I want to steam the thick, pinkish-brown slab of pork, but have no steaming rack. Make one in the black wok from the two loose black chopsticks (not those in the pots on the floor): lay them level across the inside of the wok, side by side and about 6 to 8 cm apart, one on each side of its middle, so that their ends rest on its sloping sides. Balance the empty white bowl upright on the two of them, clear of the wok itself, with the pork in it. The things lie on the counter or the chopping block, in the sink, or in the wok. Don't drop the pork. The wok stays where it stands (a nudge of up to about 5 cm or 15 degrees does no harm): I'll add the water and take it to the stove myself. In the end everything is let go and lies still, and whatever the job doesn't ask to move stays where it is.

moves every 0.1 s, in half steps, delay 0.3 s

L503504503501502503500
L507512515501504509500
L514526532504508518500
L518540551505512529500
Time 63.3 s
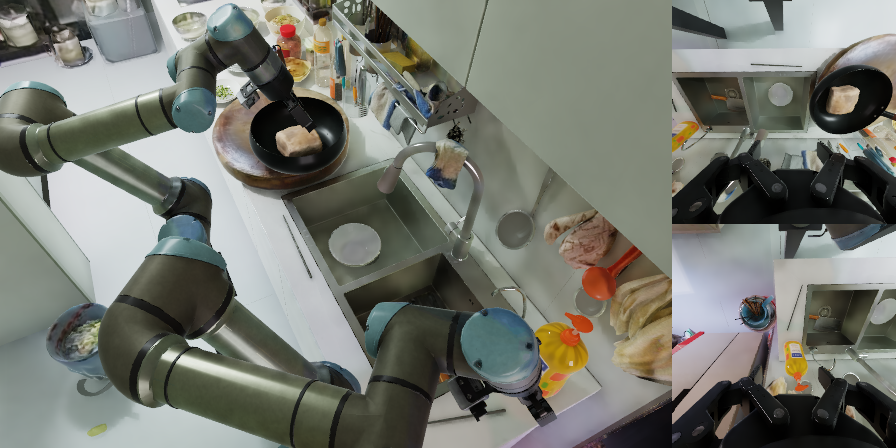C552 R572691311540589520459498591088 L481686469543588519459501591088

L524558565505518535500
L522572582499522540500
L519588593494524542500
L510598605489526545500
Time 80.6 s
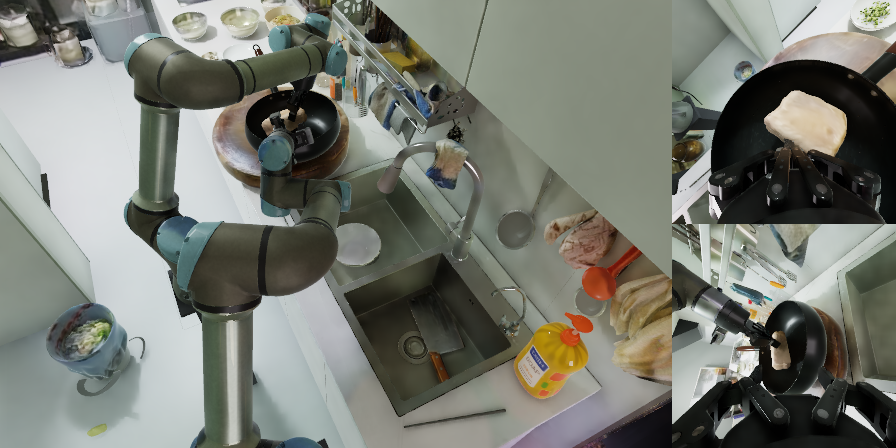C552 R460731508499556583531579447087 L461747545471594483528525593000

R489498532494496494500
R487500531494498494500
R488498530493498491500
R488498530492498493500
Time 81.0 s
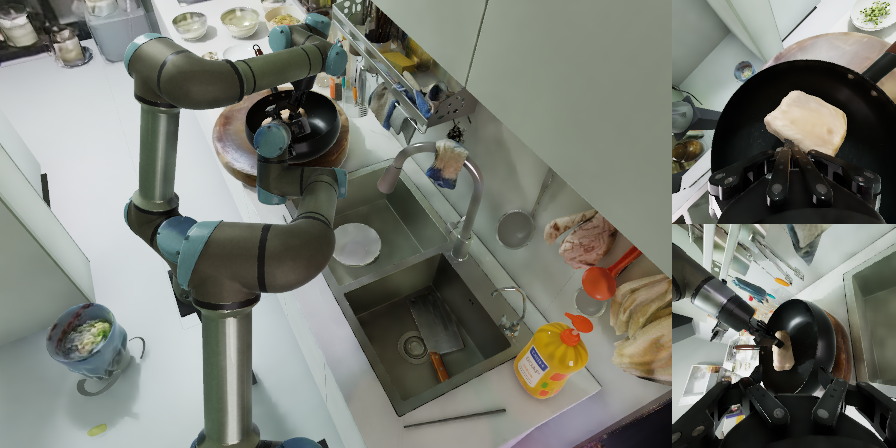C552 R458730513500559581535576445087 L461747545471594483528525593000

R488498530494496492500
R490500524496496494500
R490506524496496492500
R491510526496496492500
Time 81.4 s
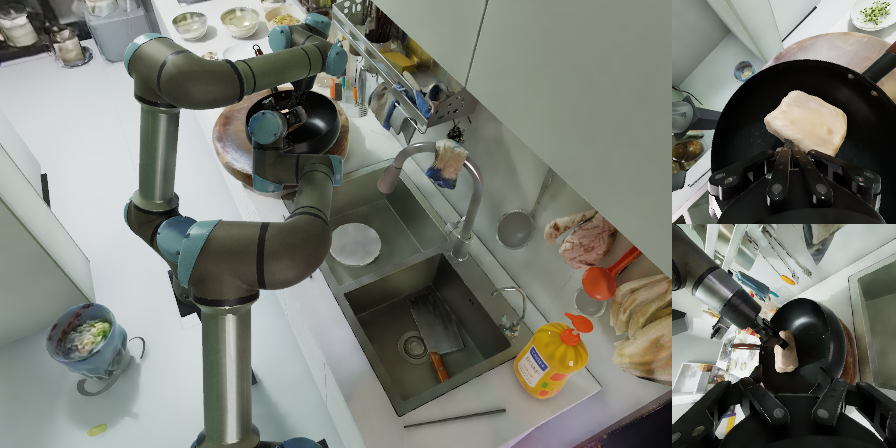C552 R457729518502562578539572442087 L461747545471594483528525593000

R491514533497496490500
R491514531497496490500
R490514530497496490500
R490514530497494490500
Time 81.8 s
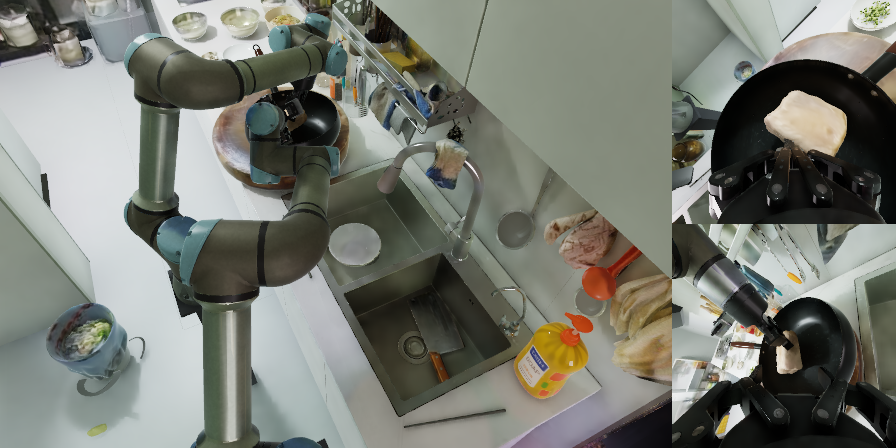C552 R456729522503564577543569442087 L461747545471594483528525593000

R490514530497494490500
R492518529496496492500
R492522529496496494500
R495524528494496494500
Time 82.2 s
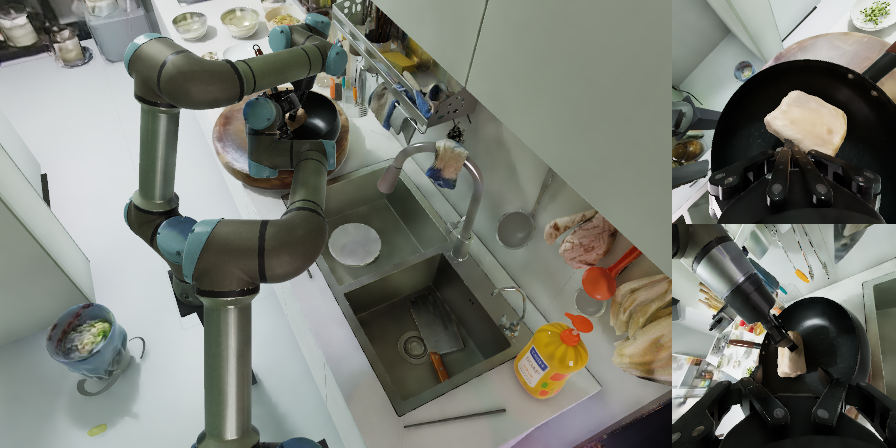C552 R454731528505565576549565442087 L461747545471594483528525593000

R497524528494496494500
R495524528494496494500
R495524528496496494500
R493522525496496494500
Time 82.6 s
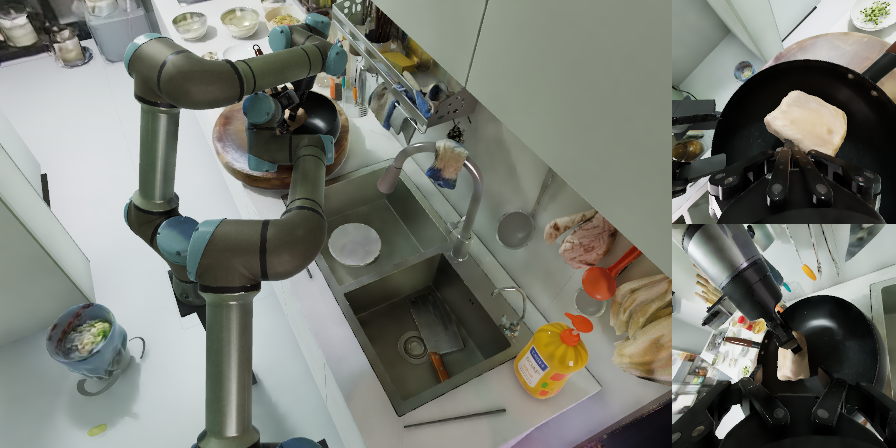C552 R454734534506567574554561441087 L461747545471594483528525593000

R497518516
R499520510497498497500
R502522507
R504526508498498495500
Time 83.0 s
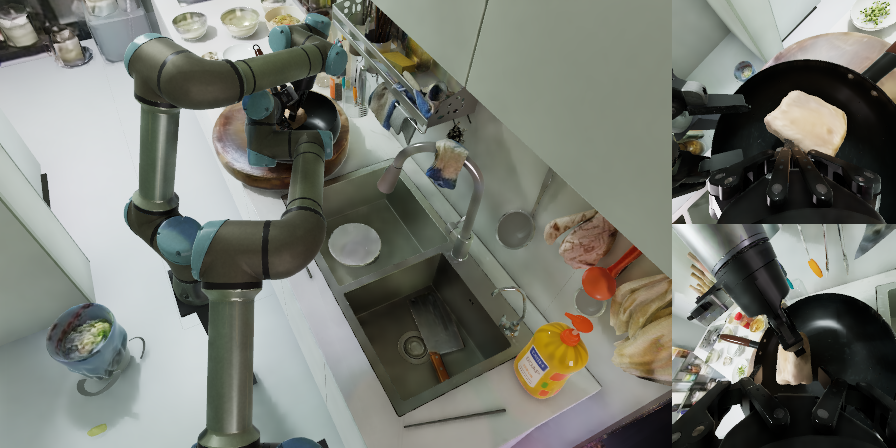C552 R453736538506568573556558441087 L461747545471594483528525593000

R504524508
R504522508
R502520507499500497500
R504518506
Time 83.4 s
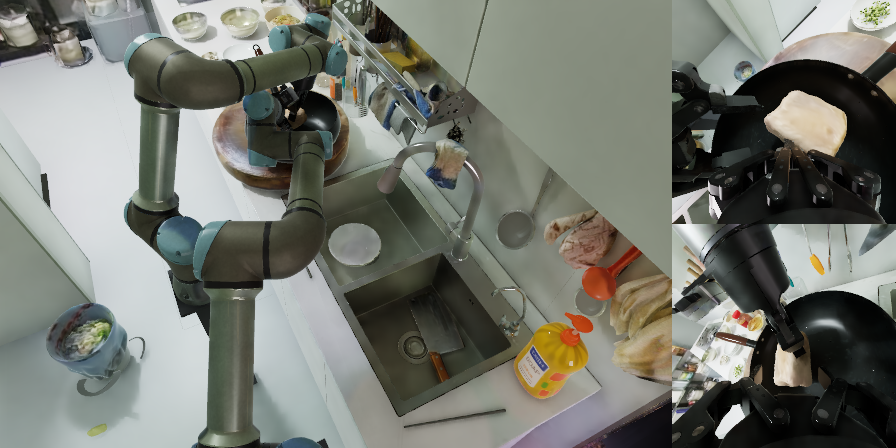C552 R454739539507569572558556441087 L461747545471594483528525593000

R504518506
R501518504498498499500
R502516505
R502514505
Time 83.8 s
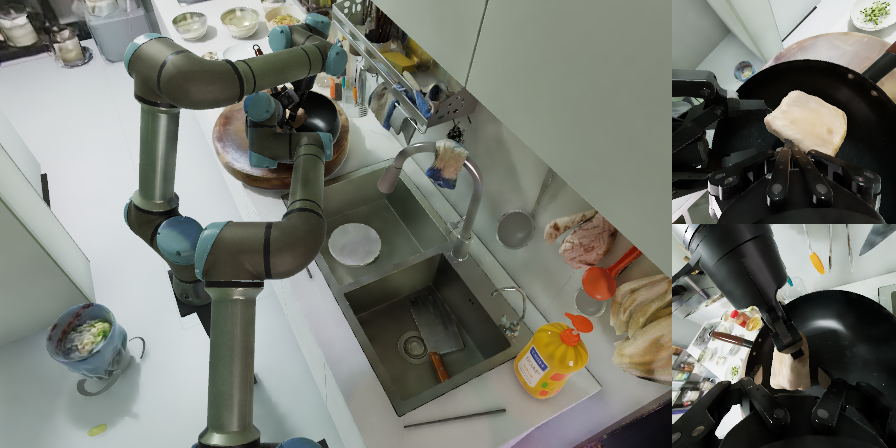C552 R455742540508569572559555441087 L461747545471594483528525593000

R502514505499500497500
R503512503
R501512503
R499512502
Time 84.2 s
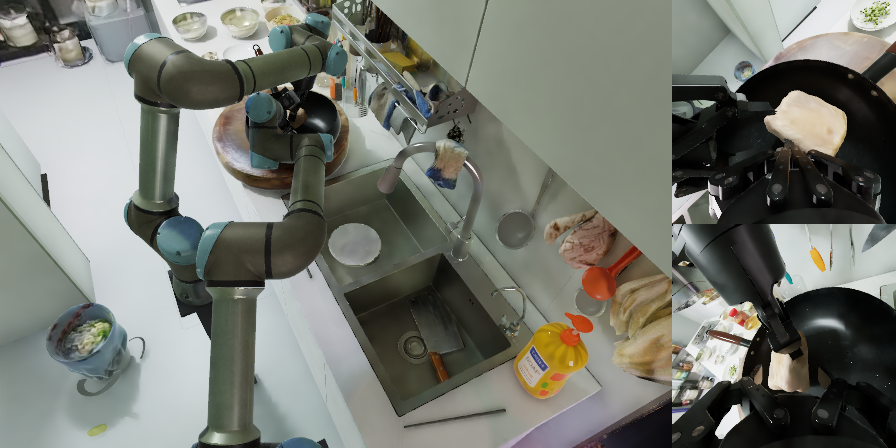C552 R455744541508569572560554441087 L461747545471594483528525593000

R499512502498498499500
R499512502
R501512503
R501512503
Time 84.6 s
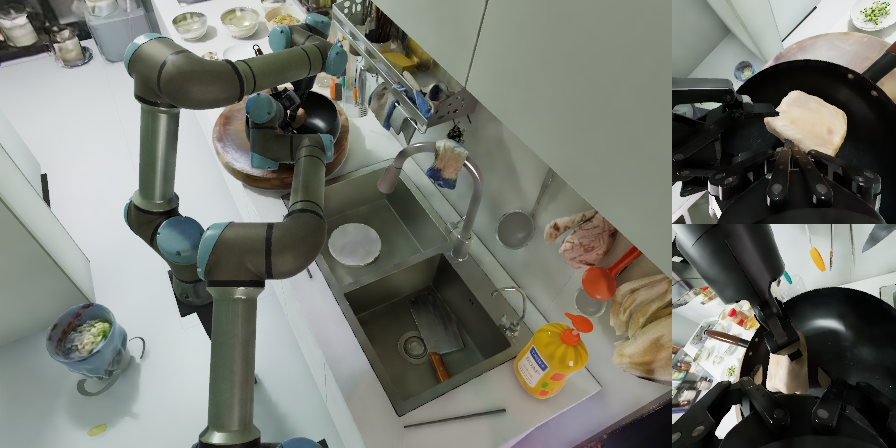C552 R456745541509570571560553441087 L461747545471594483528525593000

R501510503
R501510504
R501510504499500497500
R503510503
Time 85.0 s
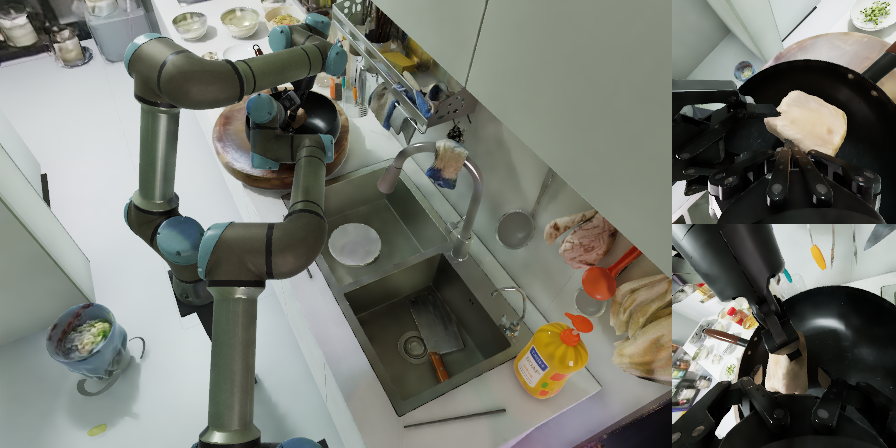C552 R456746542508570571561553441087 L461747545471594483528525593000

R501512503
R497510501
R497510501
R498506499
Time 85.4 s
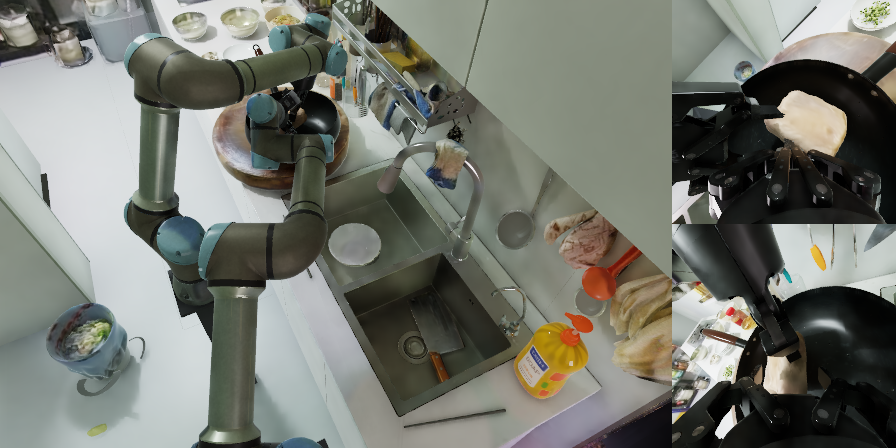C552 R456746542509570571561552441087 L461747545471594483528525593000

R498506499
R498506499
R497504501
R498504499
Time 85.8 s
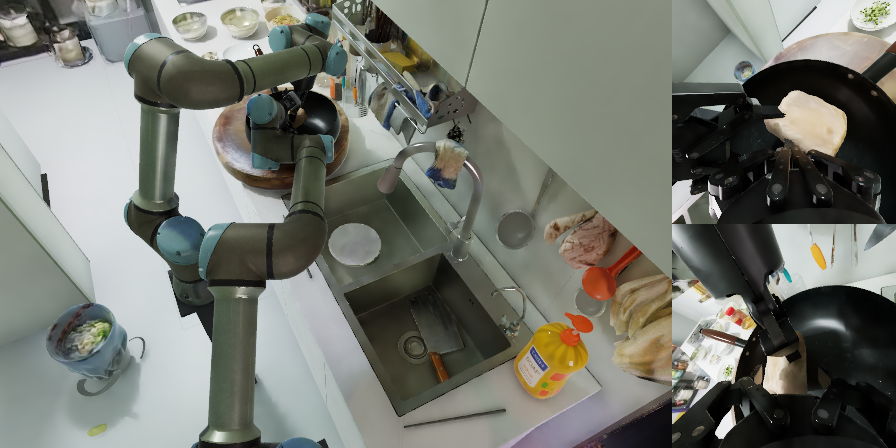C552 R456747542509570571561552440087 L461747545471594483528525593000

hold
hold
R499496502
R499496502
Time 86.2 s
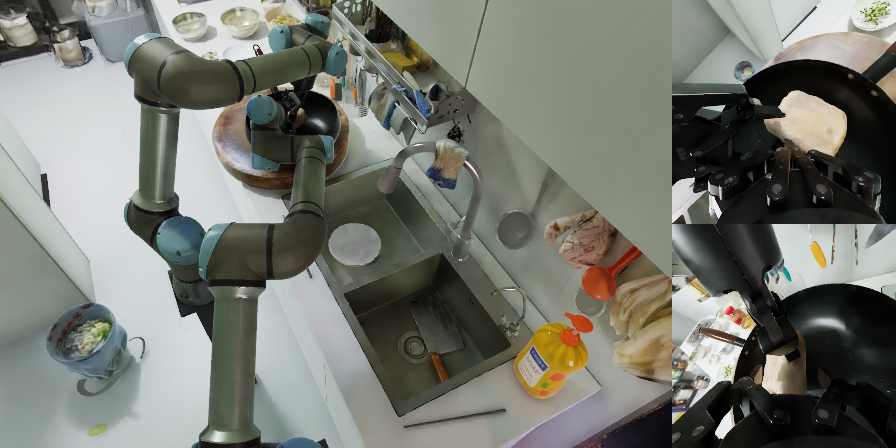C552 R456748542509570570561552440087 L461747545471594483528525593000

hold
hold
hold
R499510508505500504500
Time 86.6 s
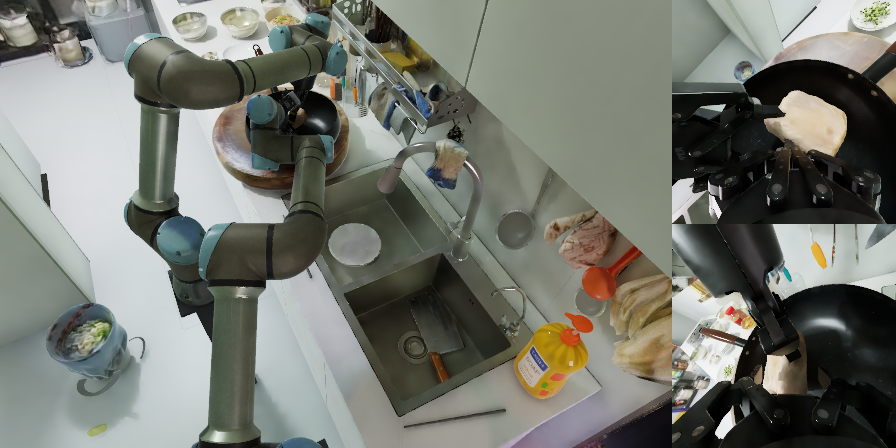C552 R456747543509570571561552441087 L461747545471594483528525593000

R497520516511500506500
R497526522516502510500
R500526523516504510500
R502522520514504509500
R501522522512504508500
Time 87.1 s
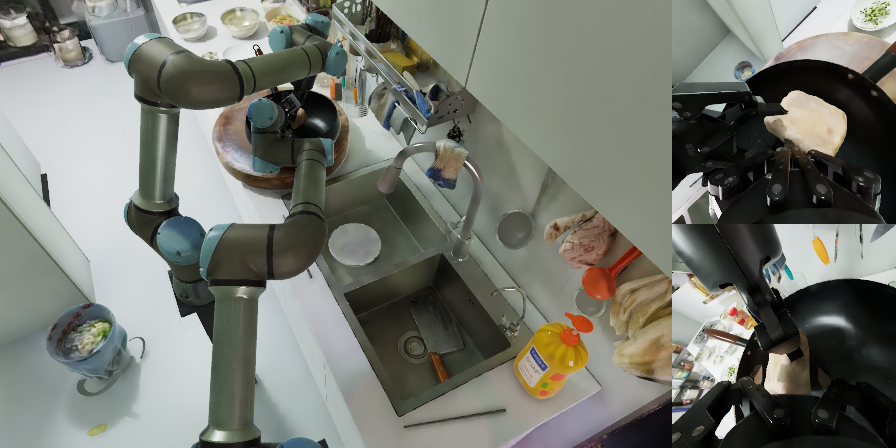C552 R455749544507567574560556443087 L461747545471594483528525593000

R500518523514502509500
R497522527516502510500
R500516519513502506500
R501508511508502503488
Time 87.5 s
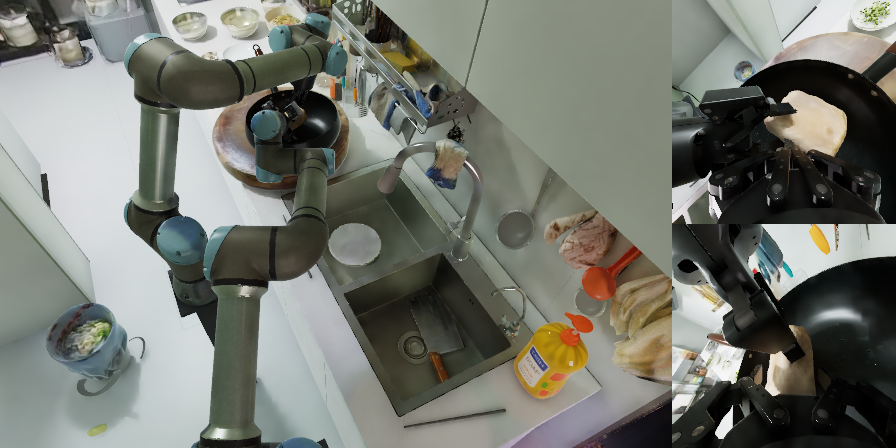C552 R454754549505560580555565448087 L461747545471594483528525593000

R503502503502502501488
R502500501500500500489
hold
hold
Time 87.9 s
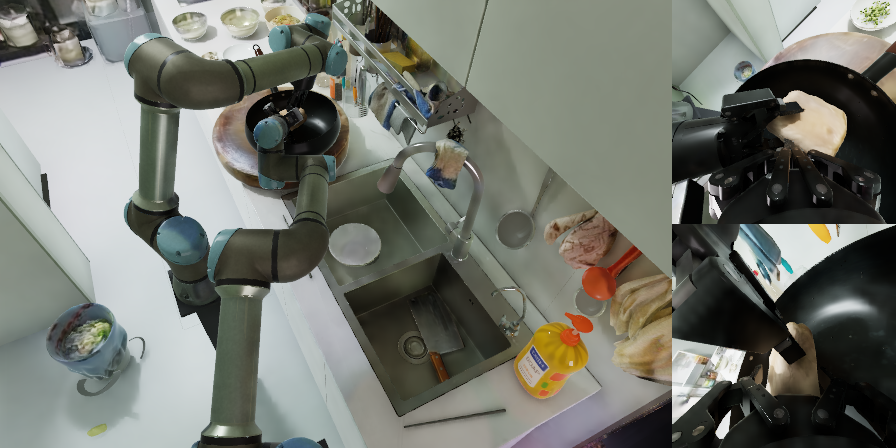C552 R454756551504556583553569451081 L461747545471594483528525593000

hold
hold
hold
hold
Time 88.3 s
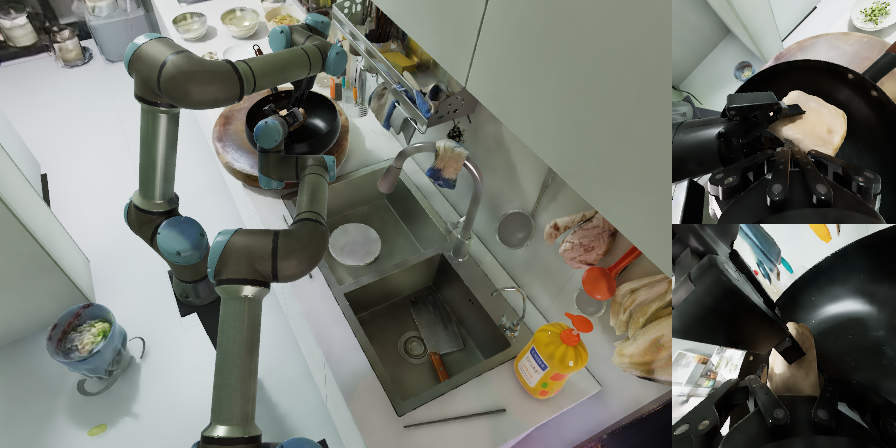C552 R454756551504556583553569451075 L461747545471594483528525593000

hold
R502496501500502500460 L504492499
R502492501500500500460 L507482498
R500488500500500500460 L513472500
R497486501500500500460 L514470503
R498482499500500500460 L515468505
R499482502502500501460 L509480503
